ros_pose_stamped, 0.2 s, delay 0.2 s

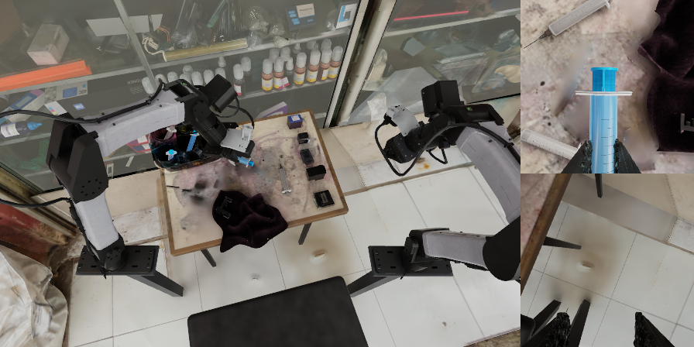R 259 -345 158, 32 22 -92, 56 -83 1, 40. L 251 76 132, -11 -43 -90, -93 36 -6, 14. Camera -182 1 837, 48 1 -88, 0 -100 -1
right_pose: {position: {x: 0.2589, y: -0.3449, z: 0.1582}, orientation: {x: -0.936, y: -0.290, z: -0.190, w: 0.056}}
right_gripper: {position: 0.0401}
left_pose: {position: {x: 0.2514, y: 0.0759, z: 0.1317}, orientation: {x: 0.544, y: -0.808, z: 0.150, w: 0.169}}
left_gripper: {position: 0.0139}

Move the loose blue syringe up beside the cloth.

right_pose: {position: {x: 0.2354, y: -0.2287, z: 0.1400}, orientation: {x: -0.949, y: -0.137, z: -0.280, w: 0.052}}
left_pose: {position: {x: 0.1849, y: 0.1812, z: 0.1215}, orientation: {x: 0.563, y: -0.793, z: 0.168, w: 0.161}}
left_gripper: {position: 0.0000}
